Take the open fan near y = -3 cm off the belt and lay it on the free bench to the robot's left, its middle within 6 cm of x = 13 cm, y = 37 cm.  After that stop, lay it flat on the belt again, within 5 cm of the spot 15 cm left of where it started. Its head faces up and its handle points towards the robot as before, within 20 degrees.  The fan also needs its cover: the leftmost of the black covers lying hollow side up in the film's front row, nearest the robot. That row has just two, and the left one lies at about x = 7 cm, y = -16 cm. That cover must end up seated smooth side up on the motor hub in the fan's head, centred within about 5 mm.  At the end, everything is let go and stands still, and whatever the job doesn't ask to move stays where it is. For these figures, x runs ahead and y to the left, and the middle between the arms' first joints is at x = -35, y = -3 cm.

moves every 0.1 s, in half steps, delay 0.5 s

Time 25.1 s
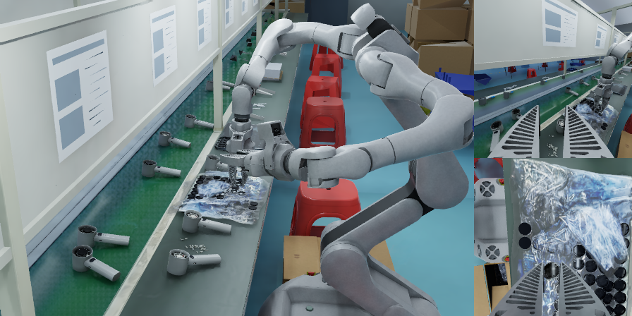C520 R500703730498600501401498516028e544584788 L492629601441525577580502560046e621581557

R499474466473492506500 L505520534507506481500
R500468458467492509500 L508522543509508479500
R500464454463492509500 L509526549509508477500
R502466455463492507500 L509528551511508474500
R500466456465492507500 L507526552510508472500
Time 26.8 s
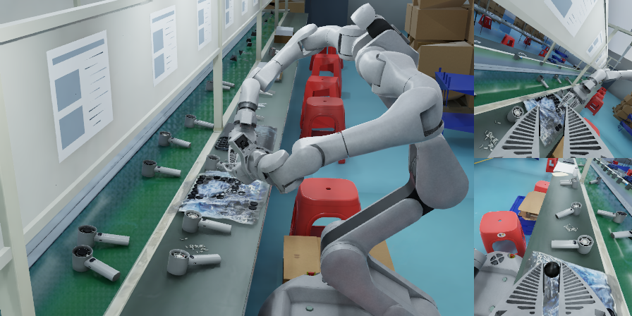C520 R498677697487566426402483501028e575593808 L496645631471530591573445541046e596575555

R513472450463490507500 L508524547509510475500e448520517
R511470448463488507500 L510524547509510475500
R513474448465488507500 L487496552511508480500
R512488466480492503500 L477478541511506490500e472536504
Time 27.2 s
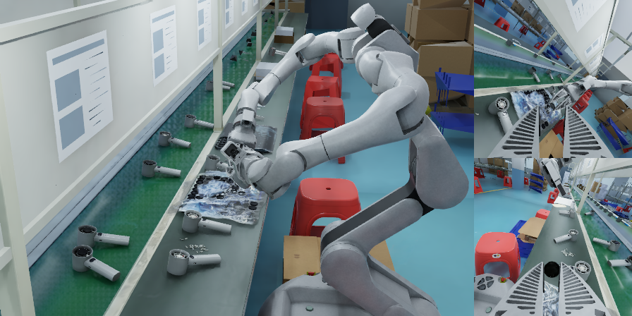C520 R499670687490541409403476500028e574603804 L497650642483526595562428531046e583577557

R514492470482492502500 L478478543511506488500e466534505
R506478469476494505500e492558455 L476478544511506488500
R510484468478492503500e494560452 L475476542509506493500e482556502
R514500482488494500500 L476470528506504499500e502554498
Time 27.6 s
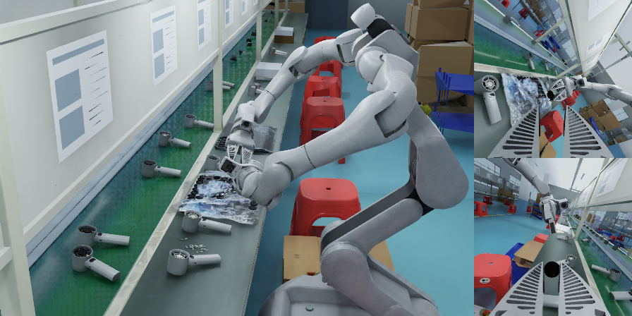C520 R499663679494518402404471500028e569612798 L503659648491525596550418526046e575581559

R512500482490496501500 L487484522508502497500
R506490483488496502500 L498502516505502493500
R508492483488496502500 L498500514505502493500
R506494485490496503500 L500500512503502494500e503542506
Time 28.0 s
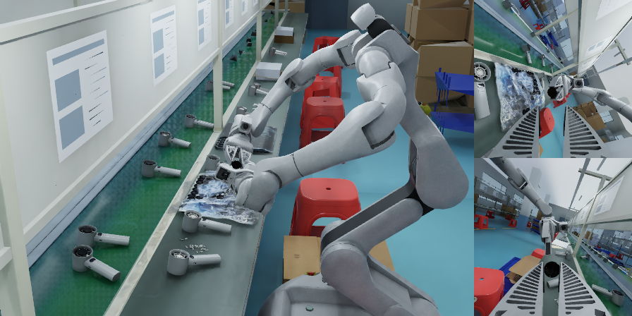C520 R499659674498505400405468501028e566621791 L502660655497521598543412520046e571588560

R506496487492498501500 L499500510501502496500e505542505
R507494489492498501500 L502502512503502494500
R507494489492496501500 L501504510503502494500
R505496489494496501500 L499502510
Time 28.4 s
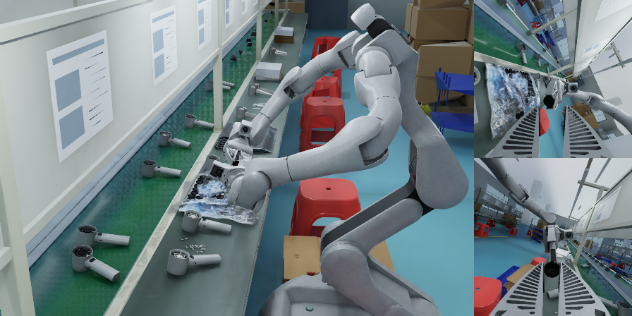C520 R500658671500496400406467501028e565628784 L501659659499517598539409516046e571597561

R505498491496498501500e511524480 L501500508502502498500
R503498495e513518488 L503502504
R514516498 Le502512502
R512510498 Le504512501
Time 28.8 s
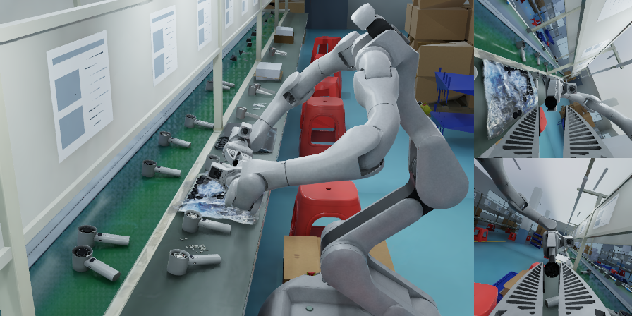C520 R500657669502491400406466501028e565631780 L501660661501516599536408514046e571601561

R510506499
R508506499
R504504499
hold
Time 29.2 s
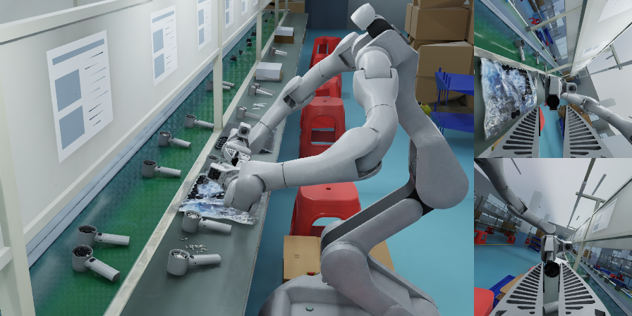C520 R499655669502489401406465502028e566634777 L501660661501516599536408514046e570603562

hold
hold
hold
L498502514
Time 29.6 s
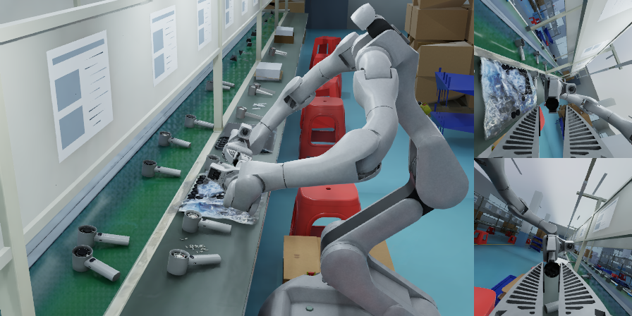C520 R500656669502490401406466502028e566634777 L501660661502515599535407514046e570604562

L498504527
L500500526
L501498522
L499500522
L501500520
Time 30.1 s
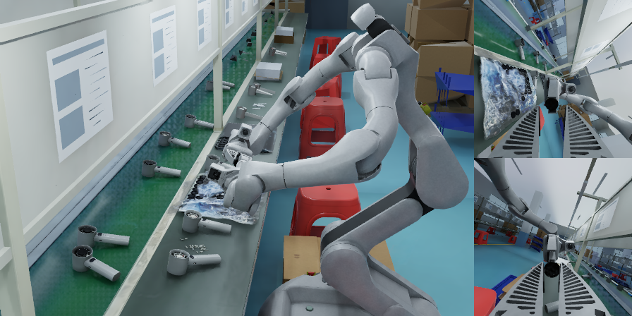C520 R501656669502490401406466501028e566634777 L501661662501516599535407514046e570604562

L500498516
L500498514
L500498514
L500498514
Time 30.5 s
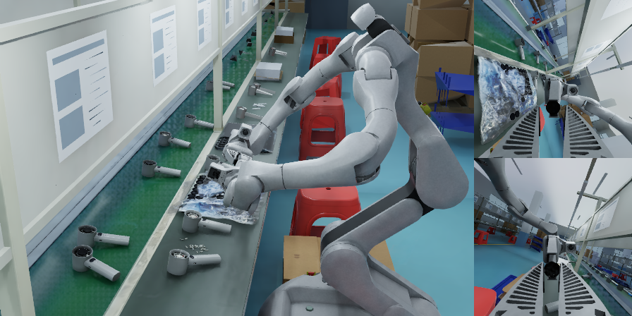C520 R501656669502490401406466501028e566634777 L501661667501516599535407514046e570607563

L500498514
L501496510502500500495
L501496506500500500495
L503498504500500500494
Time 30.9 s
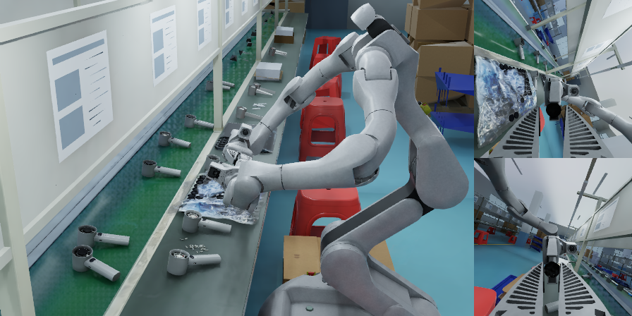C520 R501656669502490401406466501028e566634777 L501662668501515599535407514046e570608563

L502498502500500500494
L500498502500500500494
L500498502500500500494
L500498502500500500494
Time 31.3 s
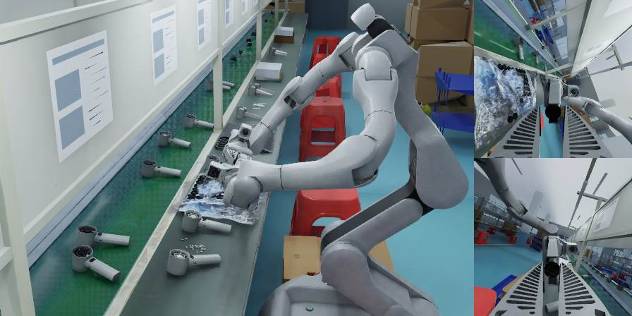C520 R501656669502490401406466501028e566634777 L501662670501515599535407514040e570609564

L500498500500500500494
L500500500500500500494
L500500500500500500494
L500500500500500500495
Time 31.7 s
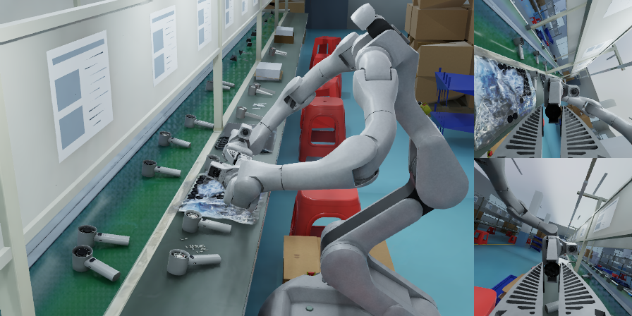C520 R501656669502490401406466501028e566634777 L501662670501515599535407514029e570609564

L500500500500500500495
L500500500500500500507
hold
hold
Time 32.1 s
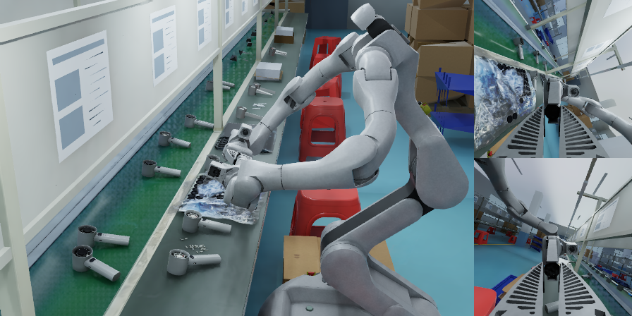C520 R501656669502490401406466501028e566634777 L501661670501515599535407514027e570608564

hold
R500500500500500500518
R500500500500500500518
R500500500500500500511
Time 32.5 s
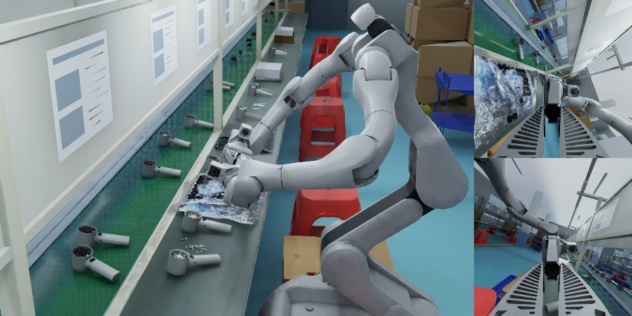C520 R501656669502490401406466501028e566634777 L501661670501515599535407514027e570608564

hold
hold
hold
hold
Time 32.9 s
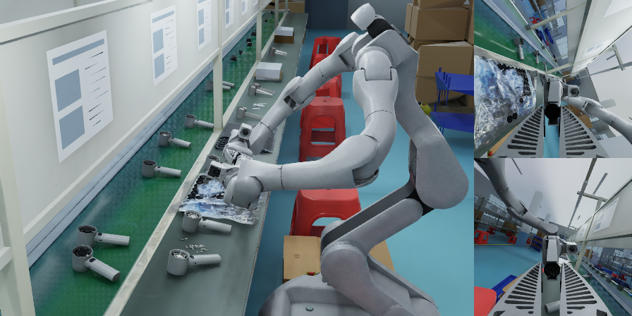C520 R501656669502490401406466501043e566634777 L501661670501515599535407514027e570608564

R499504524 L498498472498500500500
R499506549500502500500 L496498442494500501500
R491508552503516494500 L481518432478500505500
R488510546508524487500 L469532436467500507500
R494506531507516489500 L476518461478500505500
R490500517507518491500e541476549 L475518463476500505500
